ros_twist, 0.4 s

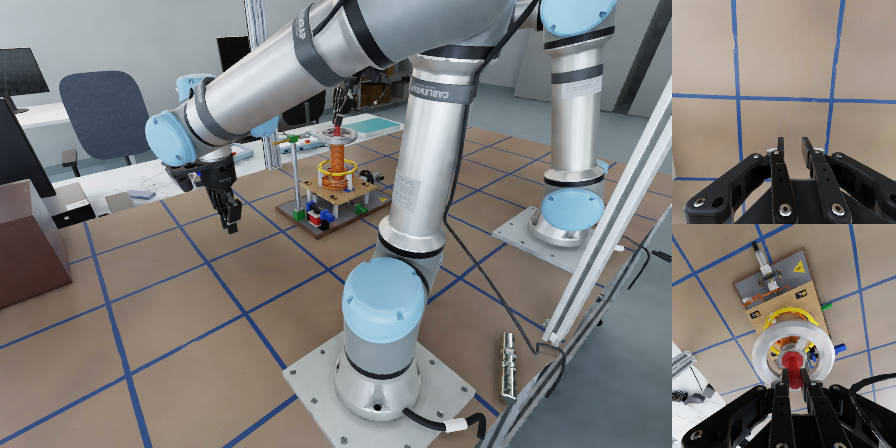R 565 0 299, 10 24 -96, -94 35 -1, 17. L 437 433 158, 0 0 -100, 100 4 0, 27. Camera -235 641 579, 66 -52 -54, -63 -78 -1

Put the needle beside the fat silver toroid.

right_twist: {linear: {x: 0.000, y: 0.000, z: 0.000}, angular: {x: 0.01, y: 0.01, z: -0.62}}
right_gripper: {position: 0.000}
left_twist: {linear: {x: 0.000, y: 0.000, z: 0.000}, angular: {x: 0.00, y: 0.00, z: 0.00}}
left_gripper: {position: 0.027}
